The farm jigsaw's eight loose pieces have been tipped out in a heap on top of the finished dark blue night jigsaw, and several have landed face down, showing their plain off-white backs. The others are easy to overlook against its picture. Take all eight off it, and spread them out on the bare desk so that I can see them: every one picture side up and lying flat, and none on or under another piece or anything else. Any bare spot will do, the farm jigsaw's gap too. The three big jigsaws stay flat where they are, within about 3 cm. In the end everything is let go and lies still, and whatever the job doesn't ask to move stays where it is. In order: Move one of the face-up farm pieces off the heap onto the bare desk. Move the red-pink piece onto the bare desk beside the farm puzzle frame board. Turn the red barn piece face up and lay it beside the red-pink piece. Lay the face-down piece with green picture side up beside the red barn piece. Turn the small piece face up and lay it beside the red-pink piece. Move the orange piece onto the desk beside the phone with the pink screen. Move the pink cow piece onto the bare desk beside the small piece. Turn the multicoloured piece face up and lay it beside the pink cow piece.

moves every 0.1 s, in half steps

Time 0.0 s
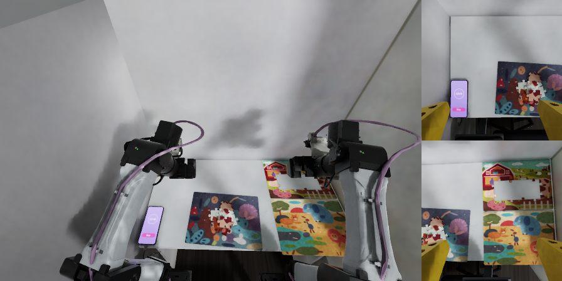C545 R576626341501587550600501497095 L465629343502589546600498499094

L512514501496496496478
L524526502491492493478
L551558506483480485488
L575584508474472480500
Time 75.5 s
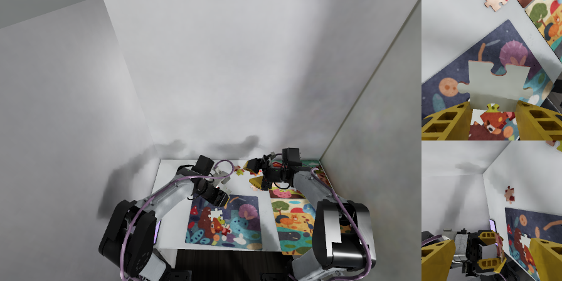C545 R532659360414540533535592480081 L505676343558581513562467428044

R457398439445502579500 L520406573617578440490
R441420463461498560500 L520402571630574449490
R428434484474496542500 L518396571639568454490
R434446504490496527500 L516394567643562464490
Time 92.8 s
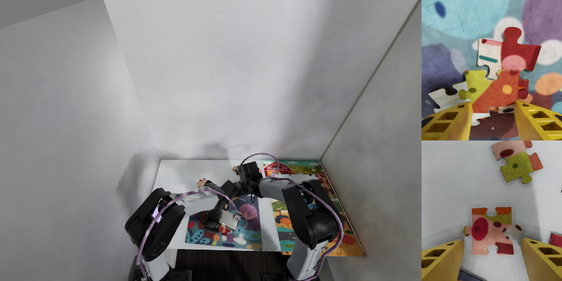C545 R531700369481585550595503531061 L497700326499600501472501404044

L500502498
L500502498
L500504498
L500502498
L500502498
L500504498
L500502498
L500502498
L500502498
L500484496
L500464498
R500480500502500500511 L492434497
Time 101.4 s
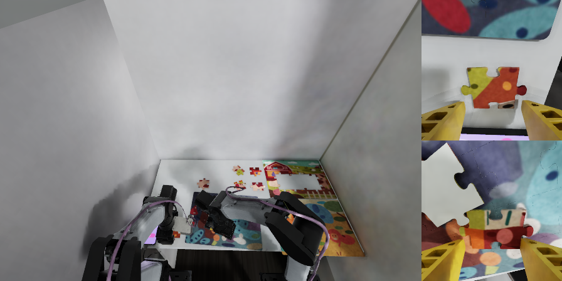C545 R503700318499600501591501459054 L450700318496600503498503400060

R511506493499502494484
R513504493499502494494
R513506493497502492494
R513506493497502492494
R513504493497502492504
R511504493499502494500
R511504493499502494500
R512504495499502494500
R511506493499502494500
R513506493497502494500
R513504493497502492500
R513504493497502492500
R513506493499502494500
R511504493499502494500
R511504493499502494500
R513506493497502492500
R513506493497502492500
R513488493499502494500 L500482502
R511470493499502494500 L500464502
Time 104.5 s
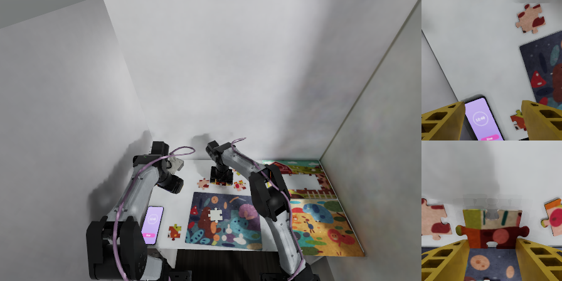C545 R507695371499600504599502490049 L452667353506595530593506464060

R512548501490480495500 L502472552512452477500
R504534496494488499500 L501478536511470485500
R502516496498492500500 L500482526509484491500
R499510494 L498482524509490493500
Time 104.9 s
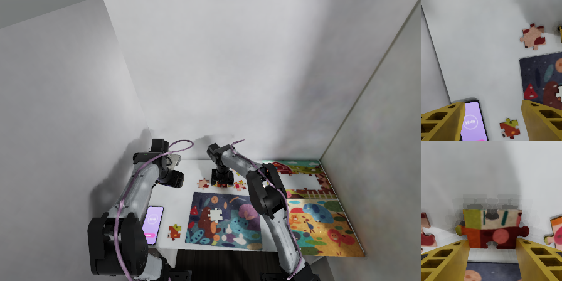C545 R507699371500600503600500496049 L453666356507595532597500477060

R501508490 L498482524510492495500
R503506490 L498482524510494497500
R503506490 L498482524510496497500
R505506488494498499500 L498482524510496497500
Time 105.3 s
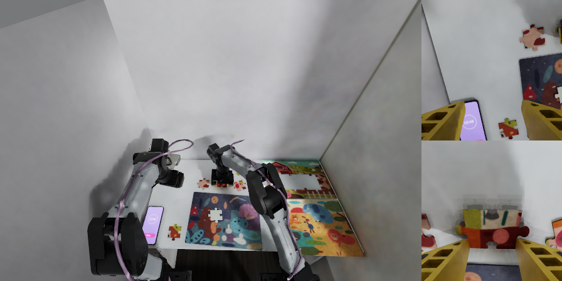C545 R507700372500600503600500496049 L453666356507595532598500479060

R505506488494498499500 L498482524510496497500
R505506488494498499500 L498482524510496497500
R503506488494498499500 L498482524510496497500
R503506488494498499500 L498482524510496497500
R503506488 L498486522508496497500
R503506488 L497492514
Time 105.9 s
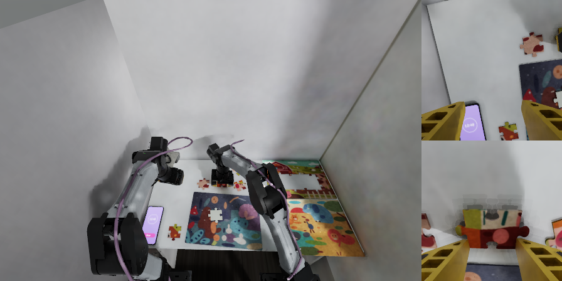C545 R507700372500600503600500496049 L453664358507593535598500480060

R505506488 L499498506
R505506488
R505506488
R503504488494498499519
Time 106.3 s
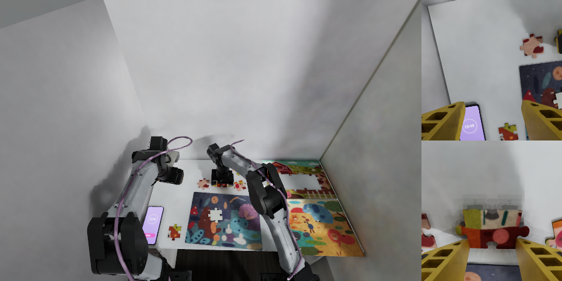C545 R507700372500600503600500497052 L453664359508593536598499481060

R503504488494498499519
R503504490496500498512 L515506493498514504512
R503506490 L531510483495528506512
R503484492 L567524460487558515507
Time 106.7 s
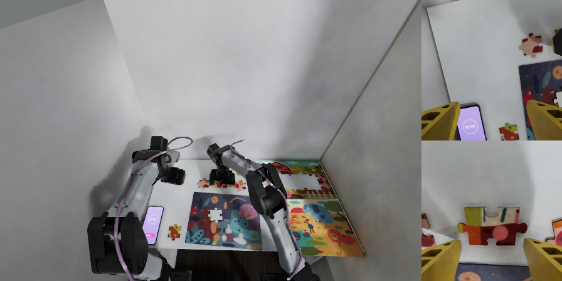C545 R507700372500600503600500497067 L454664358508593535597500476072

R503462492 L597536438480584522500
R513426491 L623552411472612530500
R519398492500498500500 L627564395467626537500
R557396481506496501500 L621570389465632539500
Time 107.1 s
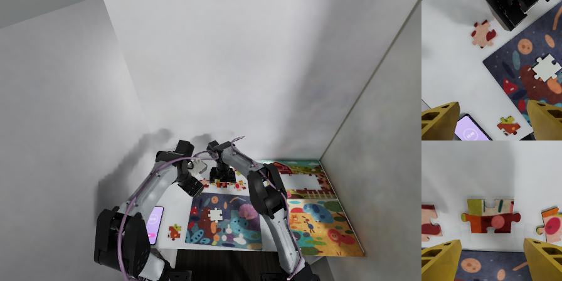C545 R508694371501600501600499498067 L476668349513597521570506429072

R594394476512494501500 L613568390467632541500
R640400468520492502500 L588566406473616536500
R660410474528488502500 L572560422478600530500
R676420475534484501500 L536554451488568521500
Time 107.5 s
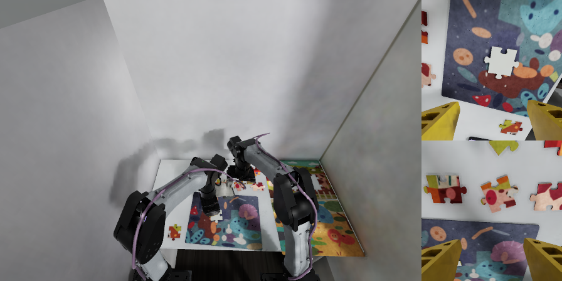C545 R527682364500600505600500498067 L493678337506600503522502403072

R679422481538480501500 L512552471493542515500
R679422485540476499500 L495544484497522510500
R673424485540474499500 L491544485497514508500
R651434485536472499500 L489534485497510508500
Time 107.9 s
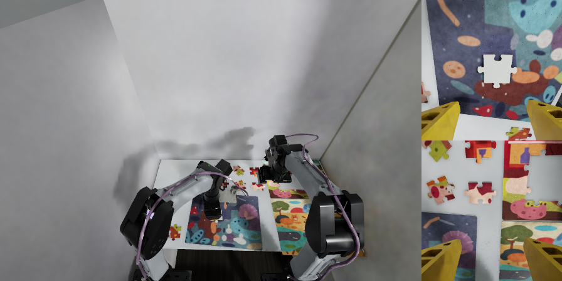C545 R563670358500598522600500501067 L496684336503600502508502400072

R631442483532472499500 L489524485495508508500
R587456489526472500500 L489516483495508508500
R556464493522474502500 L487514483495506508500
R520474500516478503500 L486512481495506508500
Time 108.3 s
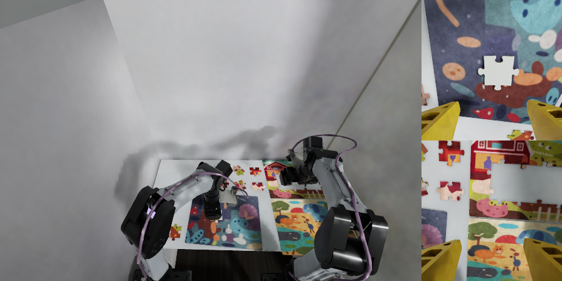C545 R580665355499595531600499507067 L496685336503600502508502400072

R498480504512484503500 L486512481495506508500
R490482505510488503500 L486512481495506508500
R490482505510494503500 L486512481495506508500
R492482505510496503500 L486512479495506508500
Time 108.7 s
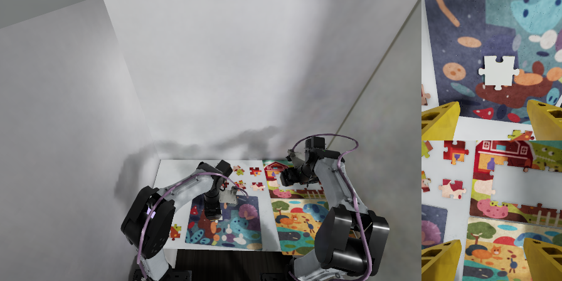C545 R580665356497595532599499513067 L496685336503600502508502400072

R494484504510498501500 L486512479495506508500
R494484504510498501500 L486512479495506508500
R494482504508498501500 L484512479493506509500
R494482504508498501500 L484512479493506509500
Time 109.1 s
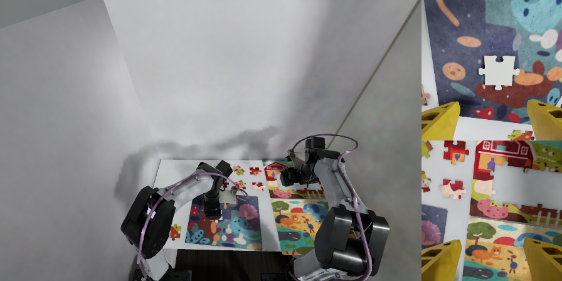C545 R580665356496595532599499513067 L496686336503600503507502400072

R494482504508498501500 L486510481495506506500
R494482504508498501500 L488508481495506506500
R494482504508498501500 L488508481495506506500
R494482504508498501500 L489506483495504506500
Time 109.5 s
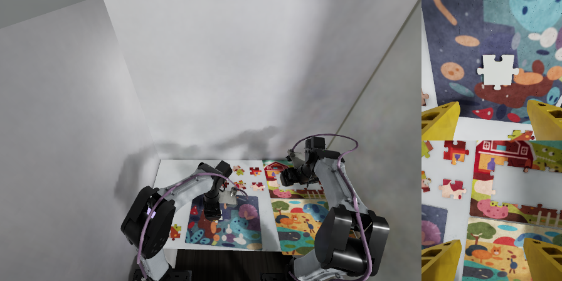C545 R580665356496595532599499513067 L495686336503600502507502400072

R496482504508498501500 L489506483495504506500
R496486504508498501500 L489506483495504506500
R498490504 L490506483495504506500
R498496504 L489506483495504506500
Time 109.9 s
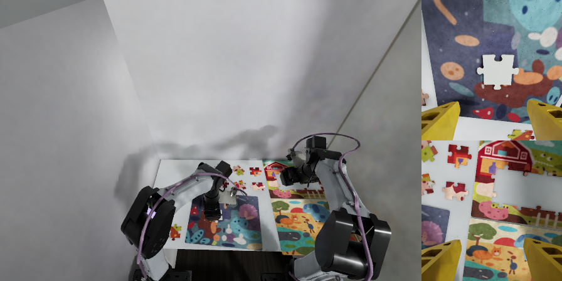C545 R580663356496594534599499514067 L495686336502600502507502400072

R498498504 L491506485495504506500
L491506485494504504500
L491506485496504504500
L491506485496504504500
L493506487496504504500
L495502488496504504500
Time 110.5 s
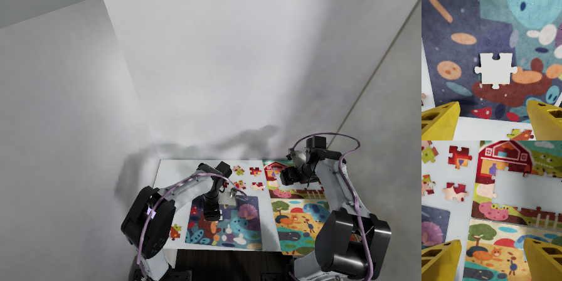C545 R580663356496594535599499514067 L495687335502600501506501400072

L495502488
L495502488
L495502488
L495502488
L495502488
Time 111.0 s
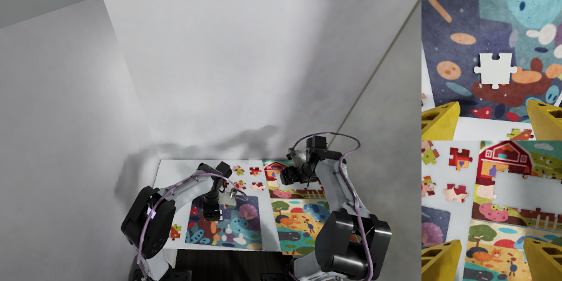C545 R580663356495593536599499514067 L495687335501600501506501400072

L495502490
L495502492
L496502496
L496502496
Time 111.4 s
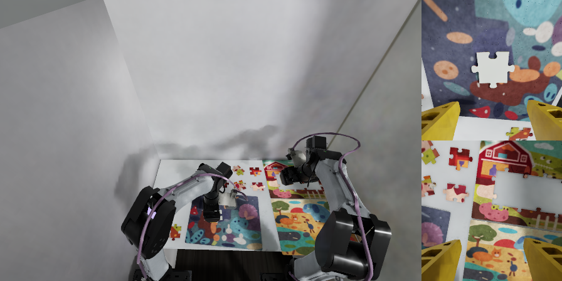C545 R580663356495593536599499514067 L494687334500600500505500400072

L498502496
L498502496
L498502496
L498502498
L498502498
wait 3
L498510498
L498520498
L500538500500502502500
L504552506
L509560509
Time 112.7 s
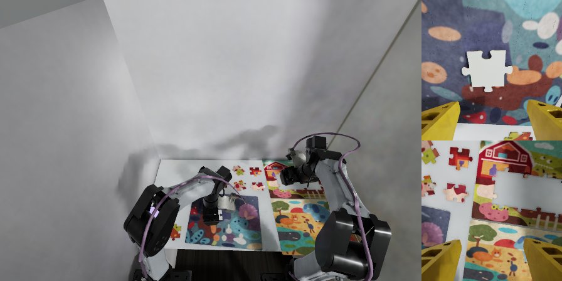C545 R580663356495593536599499514067 L493693333497600497504498400072

L509562511506502497500
L511548515508500495500
L513538517508500495500
L513526517507500493500
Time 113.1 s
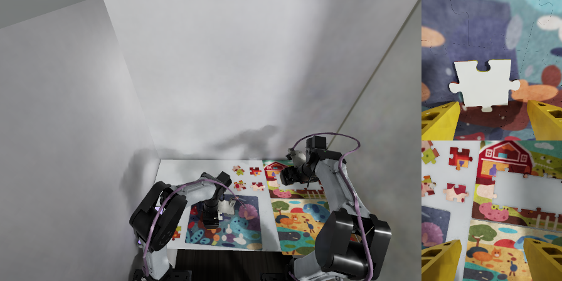C545 R580663356495593536599499514067 L493700333497600498504498400072

L511522515508500495500
L509518509506500496500
L507520507
L507512507
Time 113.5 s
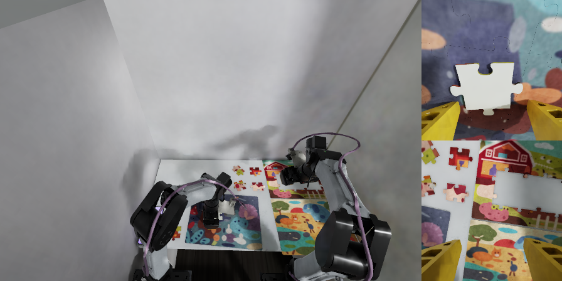C545 R580663356495593536599499514067 L493701333497600499503499400072

L507502507
L507504507
L507504507
L507504507
L507504507
L507504507
L507504507
L507504507
L507504507
L506504505
L506502505
L506502505
L507502507
L506502505
R490496499501506510514 L506504505502500498464
R478492498502510520514 L506504505502500498464
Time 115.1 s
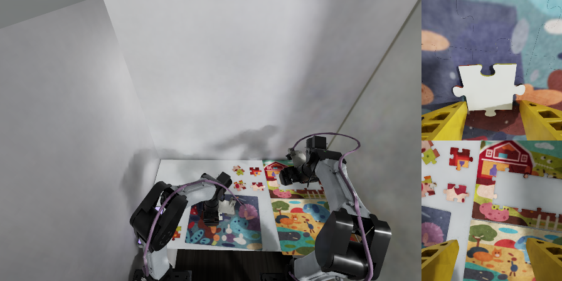C545 R579663356495593536599500514073 L493701333498600500503500400057

R449482496502518546508 L504504504500500498480
R427472492502526568500 L504502502500500498493
R399462489494534595500 L504502502500500498493
R380456486487538611500 L504502502500500498493
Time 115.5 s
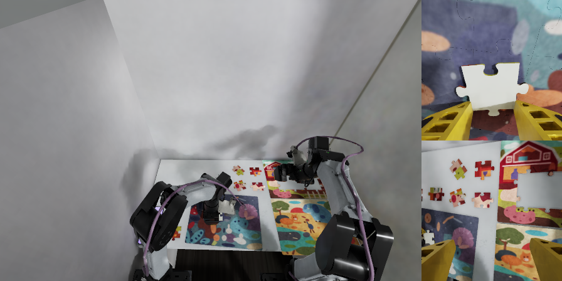C545 R570659356471587540595530502080 L494701333498600500503500400044

R364448486473536627500 L504482502
R354444484459534636500 L504462502
R354436486447526635500 L506424505501498492490
R356438486439518634500 L509386511505498486490
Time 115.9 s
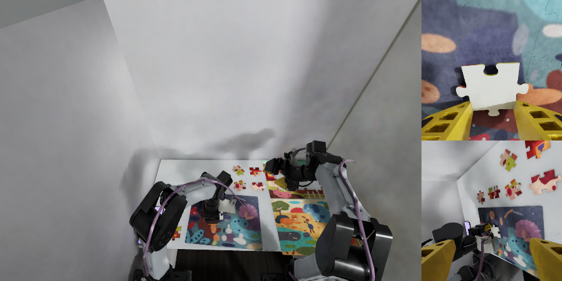C545 R551653353431564536560577478080 L495698334499600501503501400044

R351444495438506620500 L514366525513500461504
R352452503437500608500 L513366533517500442500
R363462514451496582500 L516384547527506419490
R380468524463496561500 L529402556540514402490
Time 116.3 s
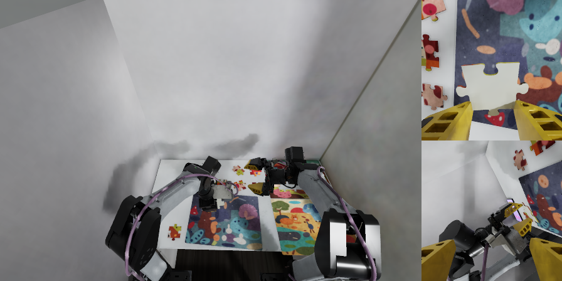C545 R528652351408534522520585451080 L495681341528595513507511401044

R414466529483498538500 L544408567559530393504
R438462531498500522500 L557394583579542387500
R468466527505502514500 L568374597601552393490
R483476517505502508500 L571358600616558400490
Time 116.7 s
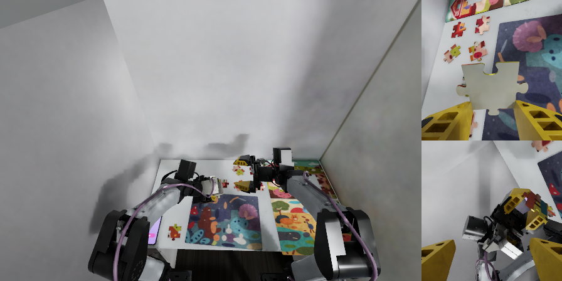C545 R518649354405524520510584446080 L499675352571564531507537407044

R493486513504502506500 L564354591621560417504
R497490508 L553360580619556434500
R496494504 L537378555602546453490
R496494504 L525392534585536467490
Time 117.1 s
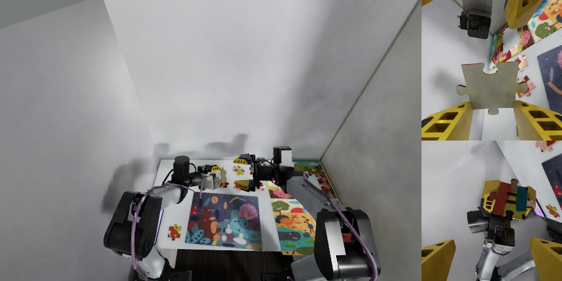C545 R518648355405523521508584446080 L506664364592523533506573432044

R496494502 L515414515560524479504
R496494502 L507434509539514489500
R496494502 L503448508526508494490
R496496502 L501460508516504495490
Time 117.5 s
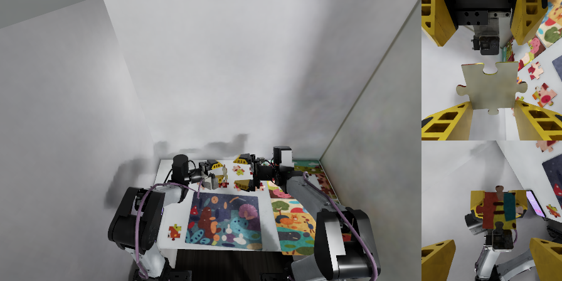C545 R518648355405523521508584446080 L508658365595512528506583445044

R496494502 L499466510512502497504
R496496502 L497470510510500497500
R496496502 L497474510508500497490
R496496502 L497474510508500497490
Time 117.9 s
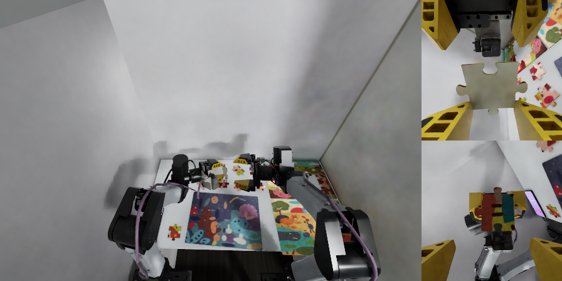C545 R518648355405523521508584446080 L508657365595511528506584447044

R496496502 L497474510506500497504
R496496502 L497476510506500497500
R496496500 L497476510506500497490
R496498500 L497476510
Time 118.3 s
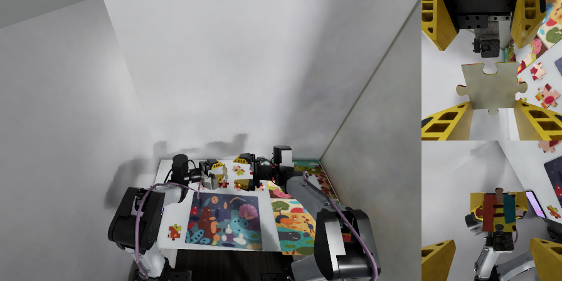C545 R518647356405522521508585447080 L508657365595511528506585447044

L497476510506500497504
L497476510
L497478510504500498490
L497482508
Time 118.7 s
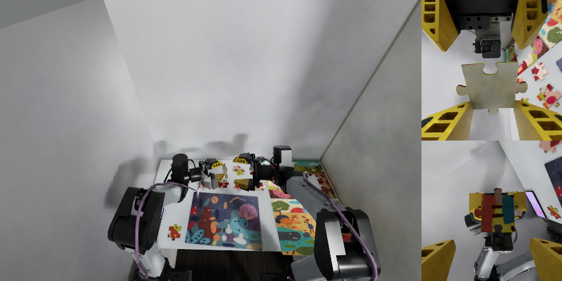C545 R518647356405522521508585448080 L508656365596510528506585448044

L497482508502500498504
L499484508
L499484508502498498490
L499484508
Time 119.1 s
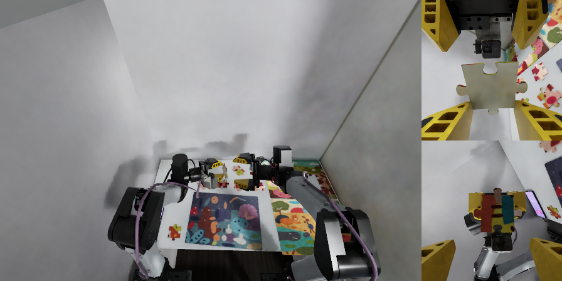C545 R518647356405522521508585448080 L508656365596510527506585448044

L499484508502498498504
L499484508
L499486508502498500490
L499486508
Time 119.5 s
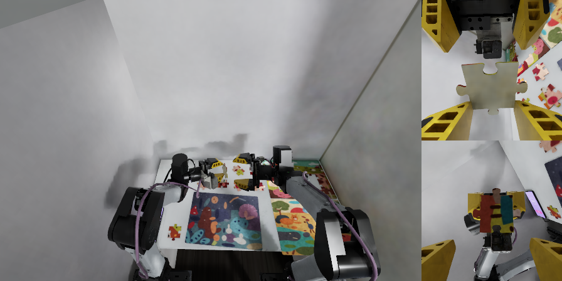C545 R518647356405522521508585448080 L508656365596510528506585448044

L499486508502498500504
L499488506
L497490506500498500490
L497490506
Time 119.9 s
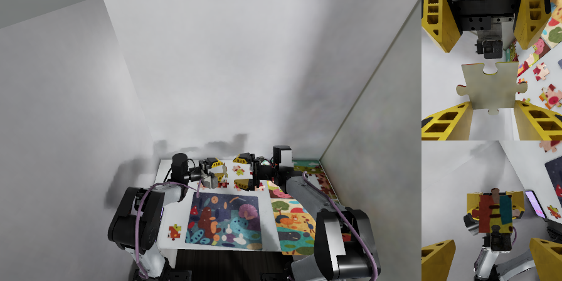C545 R518647356405522521508585448080 L508656365596510528506586449044

L499490506500498500504
L499490506
L499490506500498500490
L499490506
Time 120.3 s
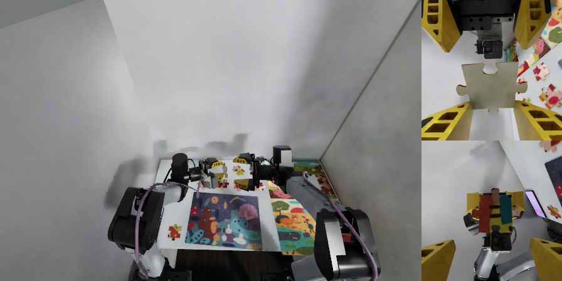C545 R518647356405522521508585448080 L508656365596510528506586449044

L497490506500498500504
L497490506
L496494504500498500490
L498494502
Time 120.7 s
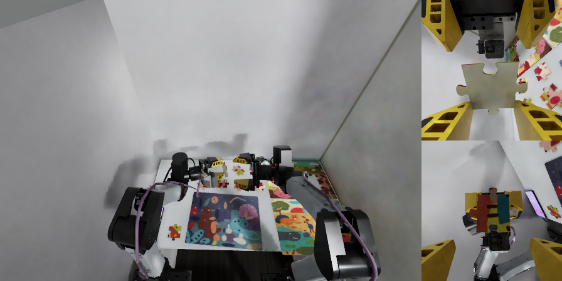C545 R518647356405522521508585448080 L508655366596510528506586449044

L498494502500500500504
L498494502
L498494502500498500490
L498496500
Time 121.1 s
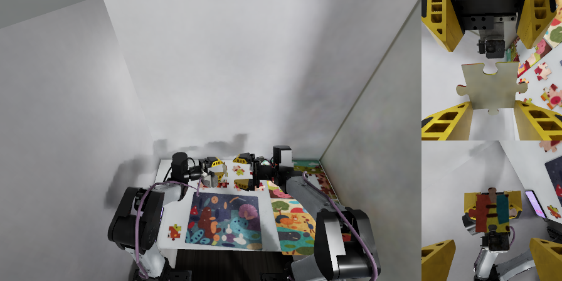C545 R518647356405522521508585448080 L508655366596510528506586449044

L498496500500498500504
R492502503500500498500 L498496500
R482504506 L498496500500500500490
R469506509498498496500 L498496500
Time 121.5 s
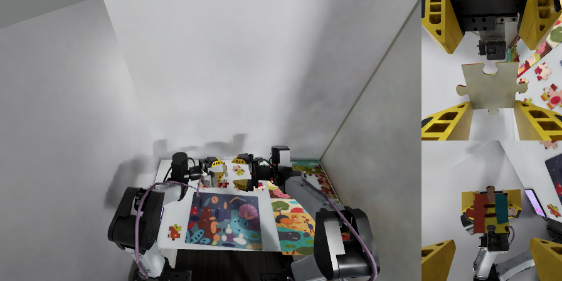C545 R515648355404522519509585447081 L508655366596510528506586449044

R459508516499500494500 L498496500500500500504
R464506521499504492500 L498496500
R472498526503506492500 L498496500500500500490
R488490529505508494500 L498494500
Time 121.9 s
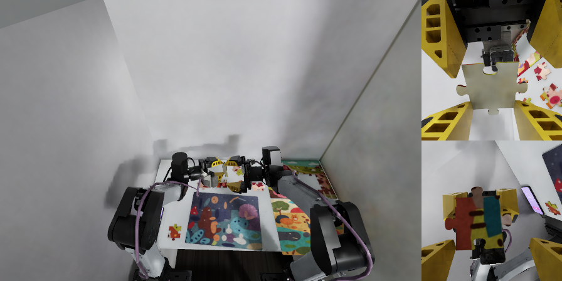C545 R509651355404525515512582444081 L508655366596510528506585448044

R496486528508508495500 L498494500502500500504
R502486524508508495500 L500494500
R502486520508508497500 L500494500502500500490
R502486518508506497500 L500494500
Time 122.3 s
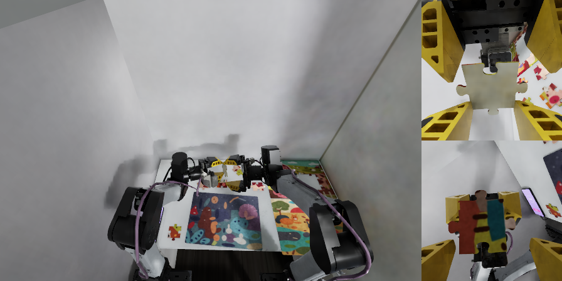C545 R509651356404525516512582445081 L507655366596510528506585448044

R502486518508506497500 L500494500502500500504
R501488516506506497500 L500494500
R501488516506506497500 L500494500502500500490
R501488516506506497500 L500494500
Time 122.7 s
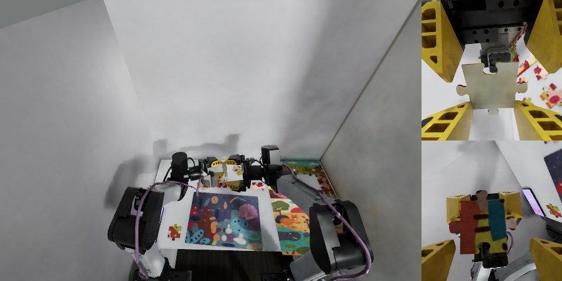C545 R509651356404525516512582445081 L507655366596510528506585448044

R501488516506506497500 L500494498502500500504
R501488516506506497500 L500494498
R501488514506504497500 L500496498502500500490
R501488514506504497500
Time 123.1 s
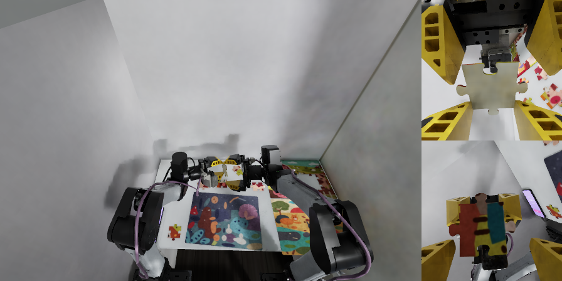C545 R509650356405525517512582445081 L507655366596510528506585448044

R501488512506504497500 L500498500502500500504
R501490512506504497500
R501490510506504497500 L500498500502500500490
R501490510506504497500
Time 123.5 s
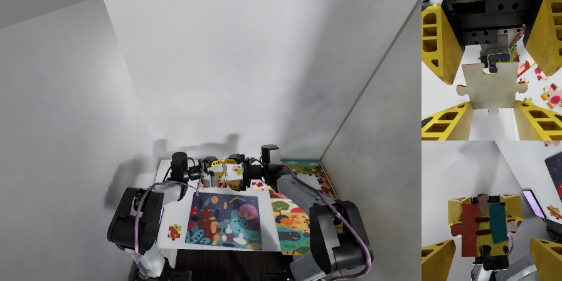C545 R509650356405525517512583445081 L507655366596510528506585448044

R501490510506504497500 L500498500502500500504
R503490510506504497500
R503490510 L500498500502500500490
R503490510
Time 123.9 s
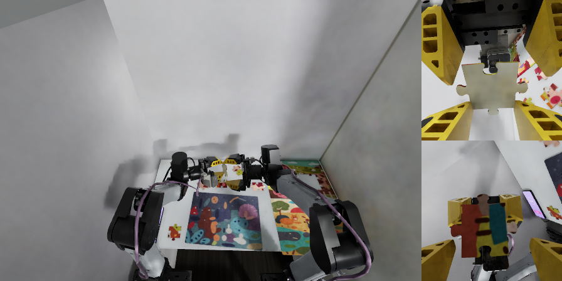C545 R509650357405526517512583445081 L507655366596510528506585448044

R503490510 L500498500502500500504
R503490510
R501490508
R501492506 L500500500500500500490
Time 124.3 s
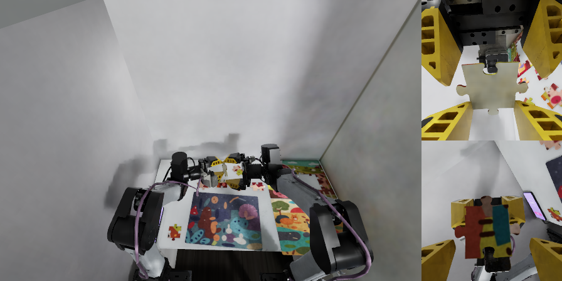C545 R509650358405526519512583446081 L507654366596510528506586449044

R500494502
R500494502 L500500500500500500504
R500494500
R500494500 L500500500500500500490
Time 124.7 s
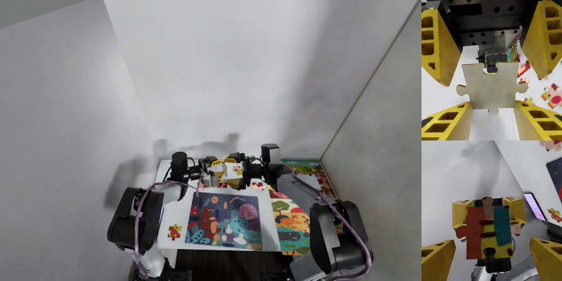C545 R509650358405526519512583446081 L507654366596510528506586449044

R500496500
R500496500 L500500500500500500504
R500496500
R500496500 L500500500500500500490
